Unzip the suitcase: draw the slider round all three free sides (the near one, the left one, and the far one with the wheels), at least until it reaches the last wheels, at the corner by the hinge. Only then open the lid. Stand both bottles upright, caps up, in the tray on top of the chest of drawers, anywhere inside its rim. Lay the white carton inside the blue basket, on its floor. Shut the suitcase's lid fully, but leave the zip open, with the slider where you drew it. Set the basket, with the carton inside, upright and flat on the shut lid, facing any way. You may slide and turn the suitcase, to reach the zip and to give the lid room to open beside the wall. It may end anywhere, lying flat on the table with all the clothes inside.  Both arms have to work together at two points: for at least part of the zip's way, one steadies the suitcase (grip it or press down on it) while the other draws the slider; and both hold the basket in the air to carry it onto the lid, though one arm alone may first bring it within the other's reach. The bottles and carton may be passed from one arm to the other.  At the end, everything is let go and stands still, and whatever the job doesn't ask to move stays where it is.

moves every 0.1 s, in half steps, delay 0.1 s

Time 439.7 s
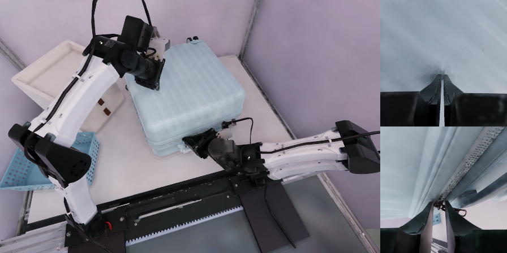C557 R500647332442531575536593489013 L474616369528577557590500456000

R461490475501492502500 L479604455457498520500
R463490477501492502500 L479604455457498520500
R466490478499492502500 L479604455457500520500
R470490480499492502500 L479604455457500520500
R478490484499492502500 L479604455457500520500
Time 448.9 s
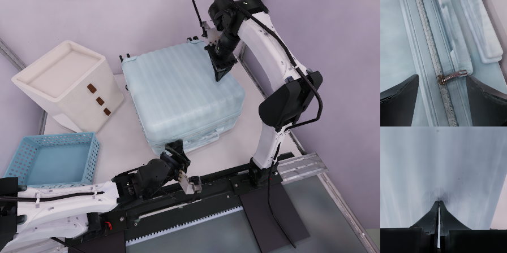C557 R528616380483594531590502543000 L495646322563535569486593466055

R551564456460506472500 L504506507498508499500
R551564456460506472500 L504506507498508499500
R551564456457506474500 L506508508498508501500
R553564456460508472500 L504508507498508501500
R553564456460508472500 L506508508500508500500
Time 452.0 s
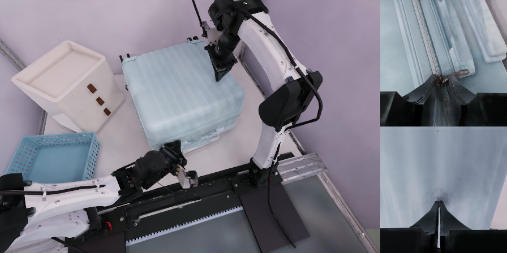C557 R528616380483594531590502543000 L494648326565537567484592465013

R553564456458508472500 L455512484507500506500
R553564456460508472500 L433516478505504505500
R553564456460508472500 L420520474502506509500
R551564456460508472500 L426524476496510507500
R551564456460508472500 L431528479494512509500
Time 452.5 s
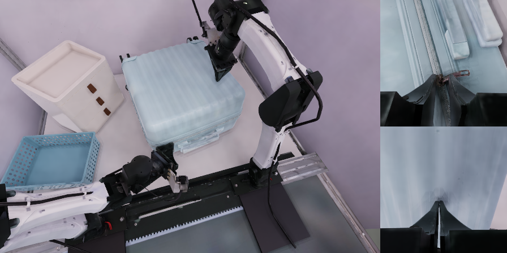C557 R528616380483594531590502543000 L486648323567533566484594469013

R553564456460508472500 L438528483494512509500
R553564456460508472500 L442528484493512511500
R553564456460508472500 L442526491494512513500
R553564456460508472500 L443524497496514514500
R553564458460508472500 L442524501500510516500
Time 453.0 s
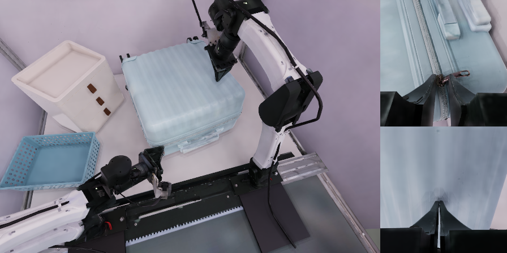C557 R528616380483594530590503543000 L478648319575533558481594471013

R553564458460508472500 L442522507504508518500
R553564458460508472500 L447522511503504519500
R553564458460508472500 L447524511505502520500
R553564458460508472500 L445522518507498521500
R553564458460508472500 L441518525507492519500
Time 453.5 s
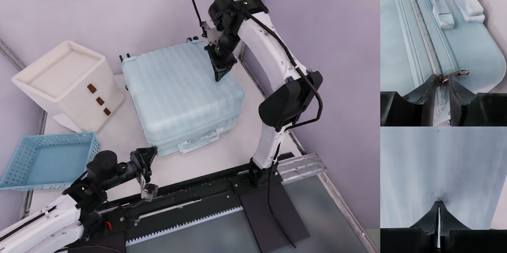C557 R528616380482594530590503544000 L472648319580534550476594475013

R553564458460508472500 L442516530509490519500
R553564458460508472500 L443510534512488518500
R553564458460508472500 L446504539516488517500
R553564458460508472500 L447502544516486517500
R553564458460508472500 L454498546517490513500
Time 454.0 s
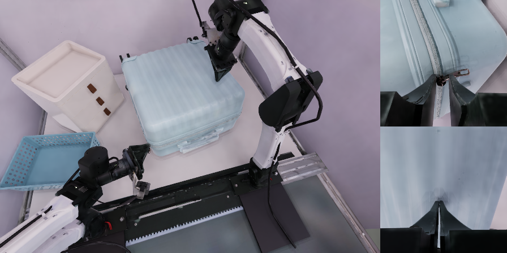C557 R528616380482594530590503544000 L465649322578535552471594481013

R553564458460508472500 L460496547518494511500
R553564458460508472500 L469494537514494510500
R553564458460508472500 L471492538512490508500
R553564458460508472500 L472492536509486505500
R553564458460508472500 L473496538506484502500
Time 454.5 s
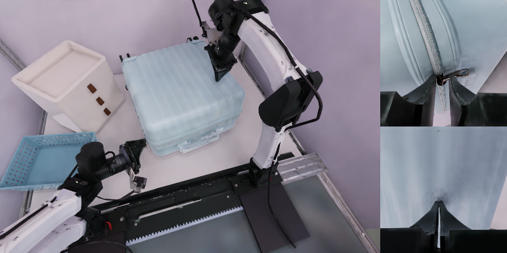C557 R528616380482594530590503544000 L461649327577533555468594488013

R553564458460506472500 L474490536508484502500
R553564458460506472500 L475490537506486500500
R553564458460506472500 L478492535502486499500
R553564458460506472500 L480496536501488498500
R553564458460506472500 L480490536501488496500
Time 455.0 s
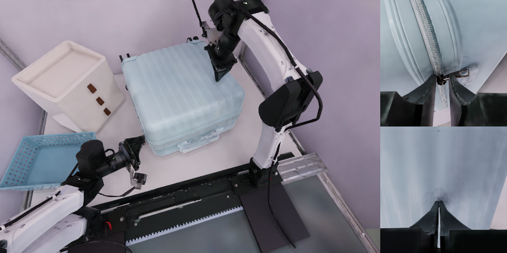C557 R528616380482594530590503544000 L460649331575531558469594490013

R551564458460506472500 L483490531501490498500
R551564458460506472500 L485490525499490498500
R553564458460506472500 L489494518496492499500
R553564458460508472500 L489496516496492499500
R553564458460508472500 L489496516496492499500
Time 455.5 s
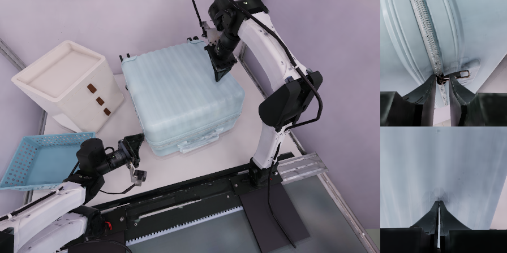C557 R528616380482594530590503544000 L459649333575530559470595491013

R551564458460506472500 L489496516496492499500
R553564458460506472500 L489496516496492499500
R553564458460508472500 L490496514496492499500
R553564458460508472500 L490496514496492499500
R553564458460506472500 L491496512496494499500
R553564458460506472500 L491496510498494499500
R553564458460506472500 L491496510498494499500
R551564458460506472500 L494496509
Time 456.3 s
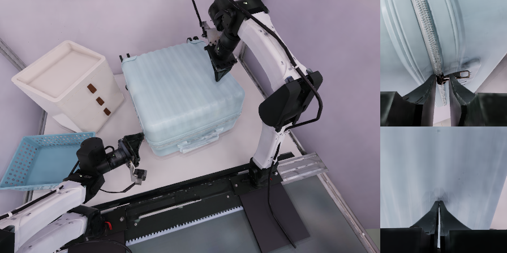C557 R528616380482594530590503544000 L458649334574530560470595489013

R551564458460506472500 L494496509
R551564458460506472500 L494496509
R553564458460508472500 L494496509
R553564458460508472500 L492496508
R553564458460508472500 L494496509
R553564458460508472500 L494496509
R553564458460508472500 L494496507
R553564458460508472500 L494496507
R553564458460508472500 L494496507
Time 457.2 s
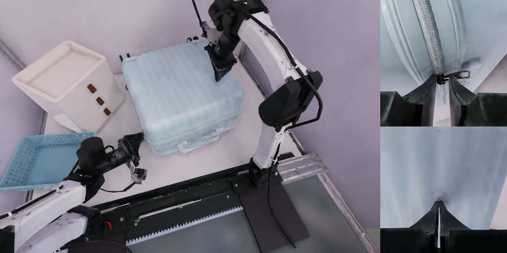C557 R528616380482594530590503544000 L458649334574530560471595488013

R553564458460506472500 L494496507
R553564458460508472500 L494496507
R553564458460506472500 L494496507
R551564458460506472500 L494496507
R538548467470506480490 L494496507501496502490
R525532478479504486500 L495496505
R516516488490502491500 L495496505
R507502496501502498500 L495496505
R505484497510502503500 L511492497502502499490
R502466499521502508500 L528488489503508497490
R504468499519502507500 L545486481504512495490
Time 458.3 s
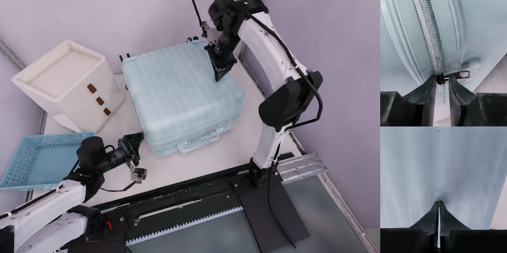C557 R528616380481593531590503544000 L458649335574531560471595487012

R508470500517504507500 L559482473504518493490
R515478504512506501500 L572478466506522491490
R517490505509506498500 L586476457507530489490
R519494505507506498500 L598472452508536488490
R519494505505506497500 L607470448508542486490
